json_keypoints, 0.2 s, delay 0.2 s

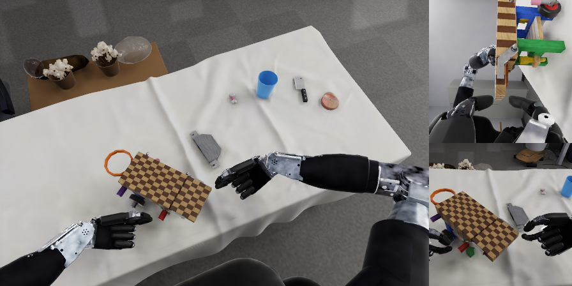R 315 -101 120, -4 100 -5, 6 -5 -100, 20, tips 27 21 143, 16 63 141, 2 26 75, -14 30 76, -32 34 79. L 307 78 98, -16 -99 -1, 0 1 -100, 17, tips -16 28 139, -5 69 135, 6 33 70, 22 35 69, 39 39 70. Camera 125 -7 764, 41 -18 -89, -39 -92 1
{"right": {"points": [320.0, -220.9, 125.6, 313.9, -100.2, 139.5, 316.1, -102.1, 99.6], "thumb": [27.4, 21.2, 142.5], "index": [16.2, 63.3, 140.6], "middle": [1.8, 26.4, 74.6], "ring": [-14.4, 29.7, 76.1], "little": [-31.7, 33.5, 78.7]}, "left": {"points": [325.6, 197.0, 99.7, 306.9, 78.7, 79.8, 306.8, 78.2, 116.7], "thumb": [-15.5, 28.3, 139.0], "index": [-5.0, 69.0, 135.1], "middle": [5.7, 33.0, 69.5], "ring": [22.1, 34.6, 68.6], "little": [38.7, 38.8, 69.5]}}

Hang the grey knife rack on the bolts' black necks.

{"right": {"points": [341.3, -223.0, 139.6, 321.0, -102.0, 135.9, 336.5, -111.8, 87.8], "thumb": [27.4, 20.2, 142.8], "index": [16.2, 64.8, 141.0]}, "left": {"points": [325.6, 196.9, 100.1, 306.9, 78.7, 76.6, 306.9, 78.1, 120.0], "thumb": [-15.5, 28.4, 138.9], "index": [-5.0, 68.5, 135.0]}}
